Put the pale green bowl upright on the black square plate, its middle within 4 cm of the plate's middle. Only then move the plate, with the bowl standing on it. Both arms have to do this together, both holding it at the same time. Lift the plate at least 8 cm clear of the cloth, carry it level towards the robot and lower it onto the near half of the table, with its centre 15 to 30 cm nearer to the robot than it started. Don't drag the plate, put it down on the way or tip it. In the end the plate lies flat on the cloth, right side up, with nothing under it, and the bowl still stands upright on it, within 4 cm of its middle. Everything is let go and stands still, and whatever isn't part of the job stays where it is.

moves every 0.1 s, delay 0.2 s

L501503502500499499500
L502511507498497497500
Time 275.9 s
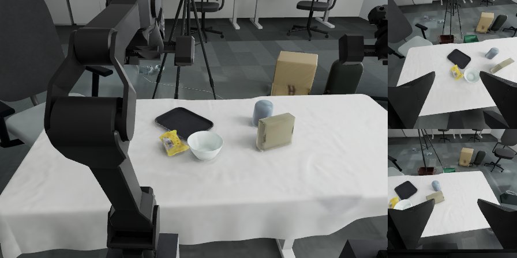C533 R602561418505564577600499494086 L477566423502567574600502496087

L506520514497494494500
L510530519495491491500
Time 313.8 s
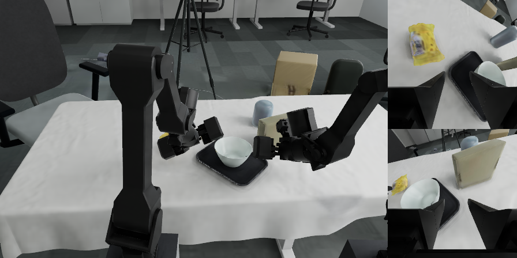C533 R559633425478559577597521512047 L503635431522575563592463512046

R500499500 L500498500
hold
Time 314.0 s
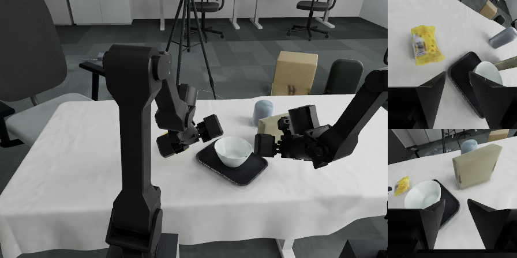C533 R559631424478559578597521512045 L502633431522575563592463512045

hold
hold
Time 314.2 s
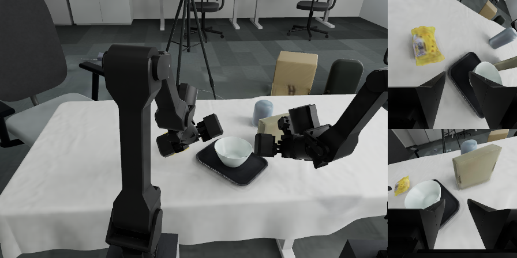C533 R559631424478559578597521512045 L502633431522575563592463512045

hold
hold
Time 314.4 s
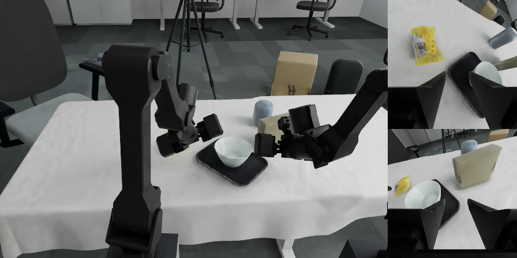C533 R559631424478559578597521512045 L502633431522575563592463512045

hold
hold
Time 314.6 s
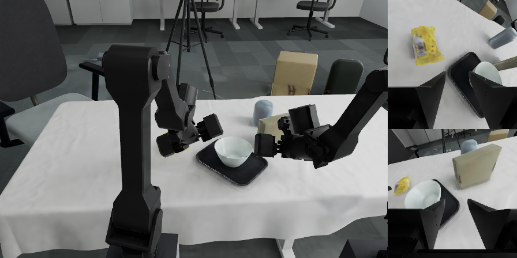C533 R559631424478559578597521512045 L502633431522575563592463512045

hold
hold
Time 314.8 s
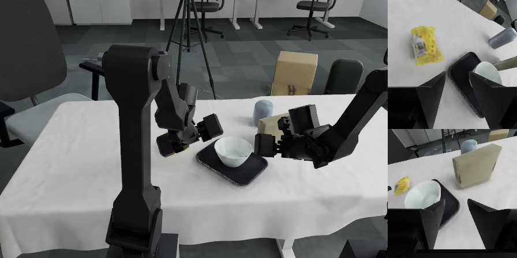C533 R559631424478559578597521512045 L502632431522575563592463512045

hold
hold
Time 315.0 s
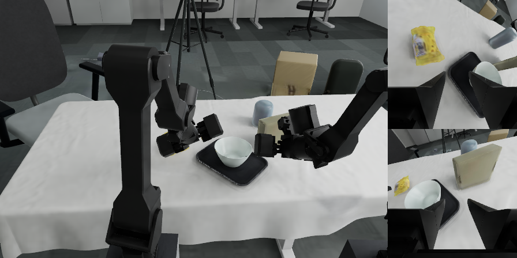C533 R559631424478559578597521512045 L502633431522575563592463512045

hold
hold
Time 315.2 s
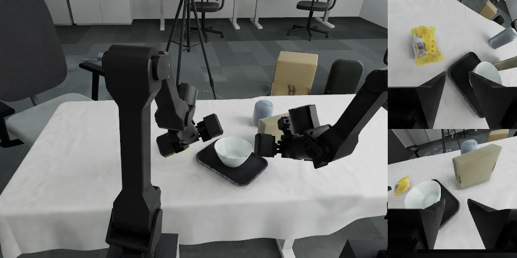C533 R559631424478559578597521512045 L502632431522575563592463512045

done
